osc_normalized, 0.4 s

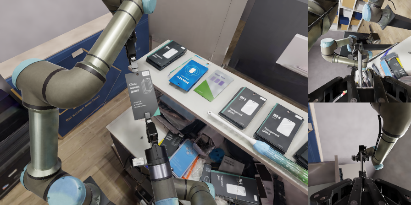R 376 256 358, 49 79 36, -17 -32 93, 3. L 467 421 435, -45 -78 -43, 21 37 -90, 35. Camera 151 -1 913, 42 41 -81, 70 -71 0

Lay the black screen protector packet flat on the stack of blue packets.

[0.100, 0.018, 0.105, -0.073, 0.060, -0.177, 1.00, -0.040, 0.049, 0.008, 0.054, -0.031, -0.001, 0.20]
